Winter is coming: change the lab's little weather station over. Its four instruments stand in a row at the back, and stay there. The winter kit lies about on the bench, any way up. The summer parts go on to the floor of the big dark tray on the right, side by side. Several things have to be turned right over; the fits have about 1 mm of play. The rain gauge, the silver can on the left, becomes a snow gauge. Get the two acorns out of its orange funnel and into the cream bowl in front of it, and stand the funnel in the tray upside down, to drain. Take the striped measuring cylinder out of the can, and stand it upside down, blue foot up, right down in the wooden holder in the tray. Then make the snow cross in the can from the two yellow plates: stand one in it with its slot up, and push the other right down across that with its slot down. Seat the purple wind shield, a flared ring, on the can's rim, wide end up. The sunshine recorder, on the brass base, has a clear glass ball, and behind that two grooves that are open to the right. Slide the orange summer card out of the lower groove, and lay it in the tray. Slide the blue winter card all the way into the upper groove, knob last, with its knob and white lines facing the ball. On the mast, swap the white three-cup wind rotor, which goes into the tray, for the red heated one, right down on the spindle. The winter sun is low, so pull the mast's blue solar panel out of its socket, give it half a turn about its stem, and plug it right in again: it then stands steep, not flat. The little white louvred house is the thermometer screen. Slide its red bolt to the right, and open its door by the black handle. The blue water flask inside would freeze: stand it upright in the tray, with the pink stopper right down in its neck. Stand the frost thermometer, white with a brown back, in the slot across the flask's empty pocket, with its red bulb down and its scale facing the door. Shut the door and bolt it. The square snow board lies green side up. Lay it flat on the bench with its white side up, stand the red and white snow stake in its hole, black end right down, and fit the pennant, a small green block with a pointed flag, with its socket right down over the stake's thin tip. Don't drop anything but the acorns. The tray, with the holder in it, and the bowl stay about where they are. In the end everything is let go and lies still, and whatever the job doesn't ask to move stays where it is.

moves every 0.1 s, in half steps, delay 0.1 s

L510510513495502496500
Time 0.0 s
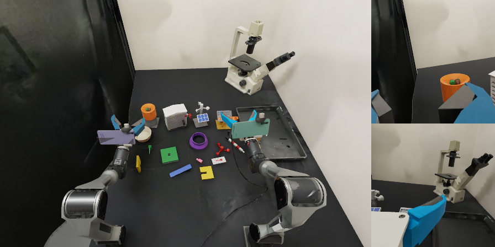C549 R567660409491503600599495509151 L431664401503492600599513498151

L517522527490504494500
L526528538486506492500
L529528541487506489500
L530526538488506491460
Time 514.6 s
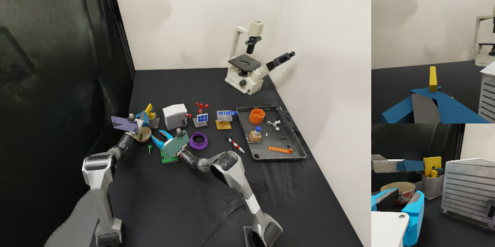C549 R456699400427508568569500573040 L445678429536489593593498464009

L495508491
L495508491
L495508491
L496504493
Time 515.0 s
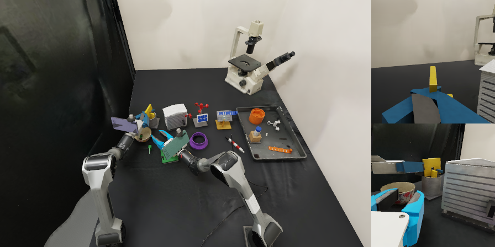C549 R456699400427508568569500573040 L444679428536489593593498464009

L494502494
L496504497496498500492
L498506501493498499492
L501506502491498500492
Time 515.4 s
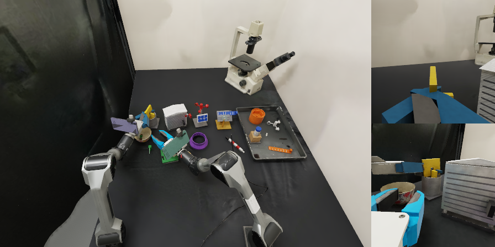C549 R456699400427508568569500573040 L444680428535490593593498464009

L502504503489498501492
L504502503489500501492
L508500502492500502492
L510502501494500501492
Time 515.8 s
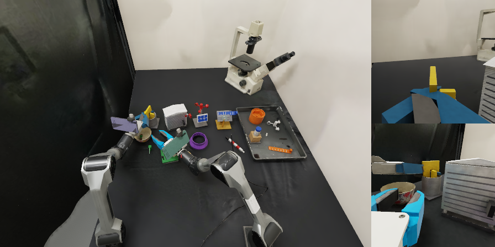C549 R456699400427508568569500573040 L443681429534494594594497465009

L509504500494502501492
L510508501494502501492
L510510501494502501492
L507510501494500501492
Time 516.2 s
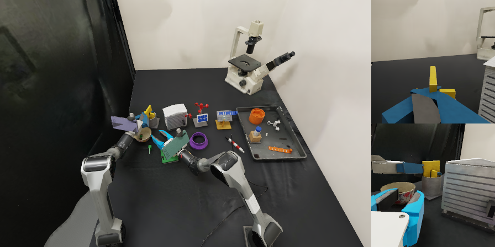C549 R456699400427508568569500573040 L444681429535495594594498465009

L507508501
L507508501
L507508501
L507510501
L507510501
L504508500
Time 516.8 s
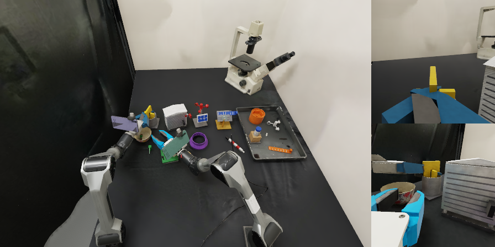C549 R456699400427508568569500573040 L444681429535496594594498465009

L504508500
L504508500
L503508501
L503508501
L504508500
L504508500
L504508500
L503506498
L505504497
L505502497
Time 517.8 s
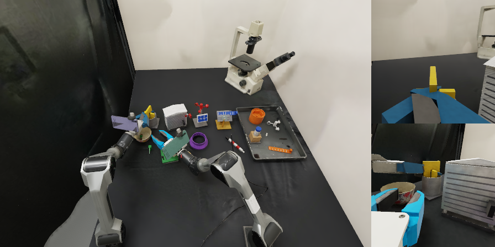C549 R456699400427508568569500573040 L444681430534497594594498466009

L505500497
L505500497
L505500497
L505500497
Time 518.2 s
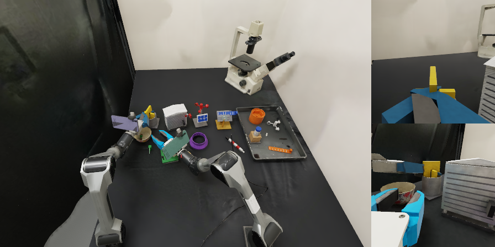C549 R456699400427508568569500573040 L444681430534498594594498466009

L505500497
L505502497
L503498498
L501498497
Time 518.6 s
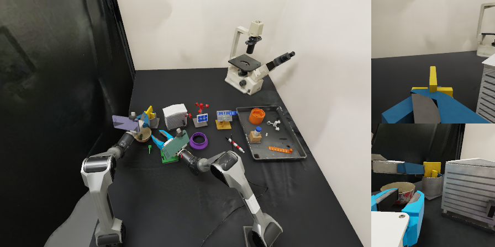C549 R456699400427508568569500573040 L445682430534499594594497465009

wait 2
L501500497
L499502498
L499502498
L499504498
L499506498
L499506498
L500508500
L498510501
L497510499
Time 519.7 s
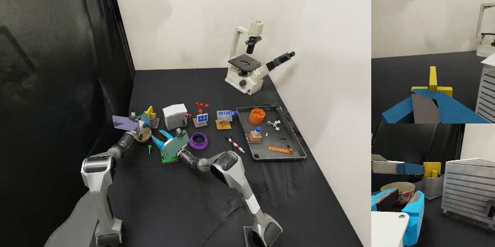C549 R456699400427508568569500573040 L445682429535499594594497465009

L497510499
L497510499
L497510499
L497510502
L498510501
L497510499
L497510499
L498510501
L498508501
L497510499
L497510499
L498510501
L496510500
L494512501
L494512501
L494510501
L494514501
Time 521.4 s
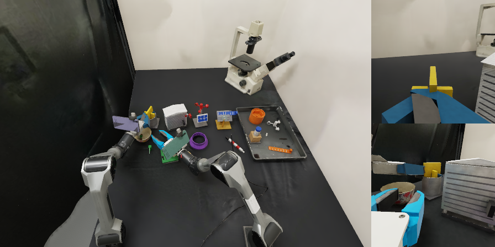C549 R456699400427508568569500573040 L445683429535498594594497465009

L496516500
L496518500
L496522500
L496524500
